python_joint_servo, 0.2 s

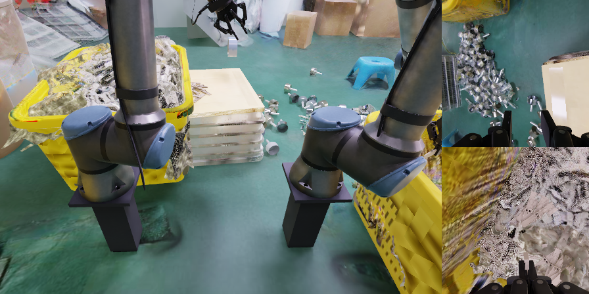R joints -150 -96 -130 -45 91 4, 89 -728 327, 0 -1 -100, -91 -42 1, 3. L joints -104 -100 -94 -66 55 163, 505 -114 582, -2 -57 -82, 0 82 -57, 35. Camera -561 5 844, 80 -4 -60, -4 -100 1
right.servo_j([-2.622, -1.676, -2.275, -0.780, 1.583, 0.076])
right.gripper.move(0.003)
left.servo_j([-1.814, -1.747, -1.637, -1.149, 0.966, 2.839])
left.gripper.move(0.035)

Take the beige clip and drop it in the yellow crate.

right.servo_j([-2.621, -1.809, -2.377, -0.548, 1.583, 0.078])
right.gripper.move(0.000)
